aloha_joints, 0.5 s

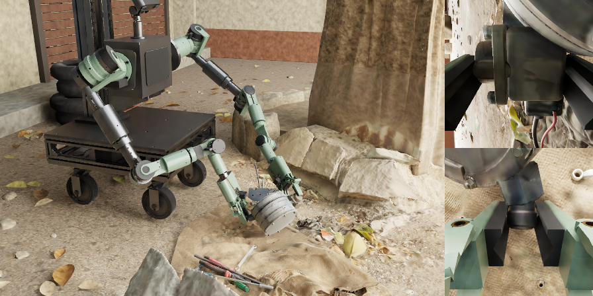R joints 126 -86 -124 -80 12 81 54, 480 -149 81, 45 5 -89, -5 -100 -8, 20. L joints 32 90 7 -37 60 12 -68, 664 -60 152, 62 -62 -48, -47 19 -86, 58. Camera 941 -1674 962, -32 88 -34, 94 34 0
[0.562, 1.572, 0.122, -0.646, 1.049, 0.204, -1.180, 0.76, 2.207, -1.501, -2.163, -1.401, 0.213, 1.409, 0.943, 0.27]

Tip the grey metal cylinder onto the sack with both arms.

[0.394, 1.511, 0.459, -0.890, 0.176, 0.344, -0.929, 0.50, 2.225, -1.385, -2.143, -1.472, 0.408, 1.399, 0.726, 0.00]
